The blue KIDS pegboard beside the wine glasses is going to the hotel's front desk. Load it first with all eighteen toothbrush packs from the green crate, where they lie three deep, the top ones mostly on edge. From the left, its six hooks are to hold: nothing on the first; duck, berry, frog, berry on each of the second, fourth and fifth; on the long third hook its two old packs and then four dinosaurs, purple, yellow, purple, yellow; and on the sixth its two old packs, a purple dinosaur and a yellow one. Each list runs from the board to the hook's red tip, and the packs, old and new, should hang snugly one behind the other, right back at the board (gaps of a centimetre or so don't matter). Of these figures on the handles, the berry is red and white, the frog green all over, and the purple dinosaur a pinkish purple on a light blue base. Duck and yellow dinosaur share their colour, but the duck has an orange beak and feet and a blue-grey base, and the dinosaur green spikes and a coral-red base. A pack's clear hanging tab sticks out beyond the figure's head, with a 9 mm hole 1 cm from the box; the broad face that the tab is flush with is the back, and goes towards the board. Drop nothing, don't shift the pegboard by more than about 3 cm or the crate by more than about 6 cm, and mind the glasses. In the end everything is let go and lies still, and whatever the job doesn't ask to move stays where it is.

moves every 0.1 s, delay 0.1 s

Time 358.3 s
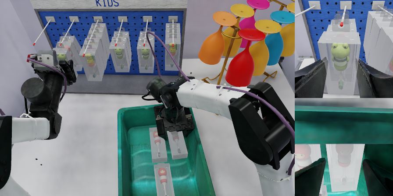C550 R516680365504597524599493512061 L425624408502477597600500498048

R503509498
R503507498
R502502499
hold
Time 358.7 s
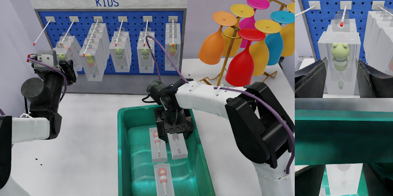C550 R517683364506597522599491512061 L425624408502477597600500498048

hold
R499498501
R499498501
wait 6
L500501503
L500501505
L500500505
L500497504
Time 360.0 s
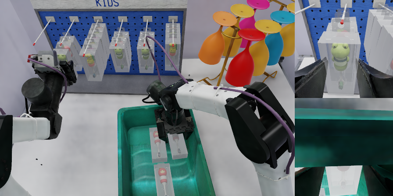C550 R517683364506597522599491512061 L424625408502477597600500498048

L500497504
L500496504
L500496504
L500497504
L500497503
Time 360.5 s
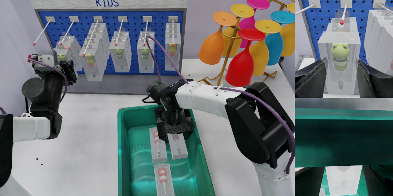C550 R517683364506597522599491512061 L424625409502477597600500498048

L500497501
L501497500
L501497500
L500497500
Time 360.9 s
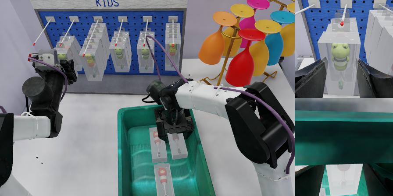C550 R517683365506597523599491512061 L424625409502477597600500498048

L500497499
L500498499
L501498499
L500498499
L500498499
L500498499
L500498503
L500499508
L500499513
L500502517
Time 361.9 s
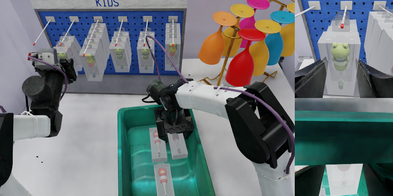C550 R517683365506597523599491512061 L424624411502476597600500498048

L500504516
L500504514
L501503512
L501503512
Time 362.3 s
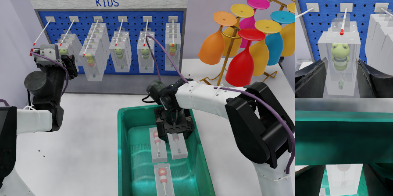C550 R517683365506597523599491512061 L425624414502476597600500498048

L501503512
L501503512
L501503509
L501502506
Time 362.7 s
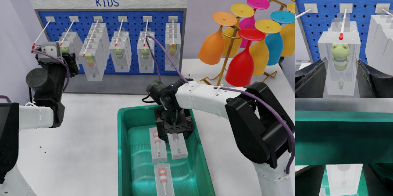C550 R517683365506597523599491512061 L425624417503477597600500497048

L501503503
L501502503
L501503503
L501502503
L501502502
L501502501
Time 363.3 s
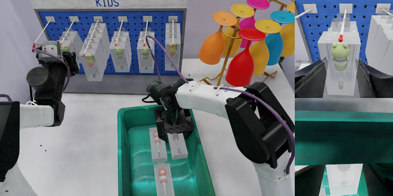C550 R517683365506597523599491512061 L425624418502477597600500497048

L501502500
L501502500
L501502500
hold
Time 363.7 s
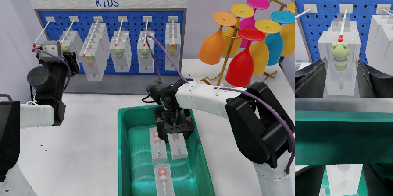C550 R517683365506597523599491512061 L425624418502477597600500498048

hold
hold
hold
R500500500500500500474 L500500500501501500521
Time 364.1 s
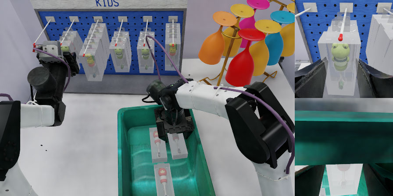C550 R517683365506597523599491512061 L425624418502477597600500498049

R500500500500500500474 L500500500501500500521
R500500500500500500481 L500500500501500500519
R500500499500500500486
R500500499500500500487
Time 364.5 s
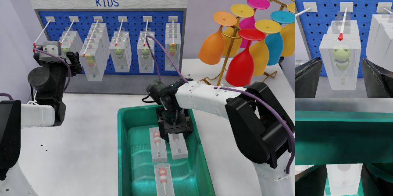C550 R517683365506597523599491512048 L425624418502476597600500498069

R500500500500500500487
hold
L500502488
L499503476
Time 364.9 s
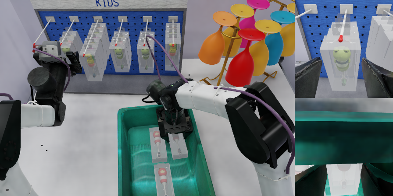C550 R517683365506597523599491512048 L425624418502476597600500498069

R502491497499500499490 L499505464
R504481495498500499490 L498501456
R504469494 L497492456500501498500
R504459495498500499490 L495490458499502497500
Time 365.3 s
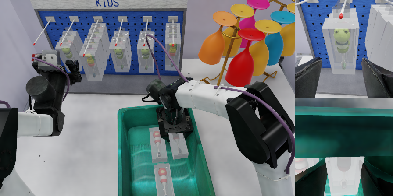C550 R517680364507597521599490512048 L425627408502478598600500498069

R503450495 L494497463494504494500
R502444496 L494509468487506492500
R504456494 L494518477485506492500
R502458497502499500490 L499527479479508490500
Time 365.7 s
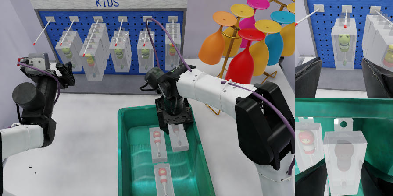C550 R516666366506597523599491512048 L422619399503477597600496496069

R500459500505498501490 L504534479475510489500
R499468502505498501490 L504534482477509490500
R495468508510496503490 L509531481476509490500
R492469511514494503490 L514530481475509490500
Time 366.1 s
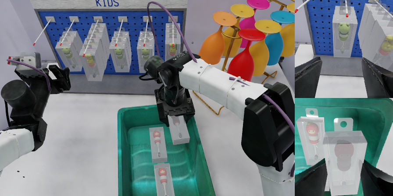C550 R516658367505596526599492512048 L423624395508492599599488491069

R488469515519492504490 L519528479472510490500
R484467521524490505490 L523520477472510491500
R481466524528491506490 L527516475471509492500
R482469524530491505490 L529518473469509493500
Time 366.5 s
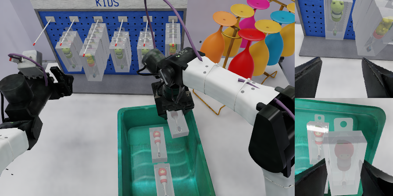C550 R513649370500591542598491519048 L426627391514513598597481488069

R482473523530493504490 L533519469467509493500
R482474522531493504490 L532519466467508494500
R482472522532495505490 L530516462466506495500
R482469521533496505490 L528513460466506496500
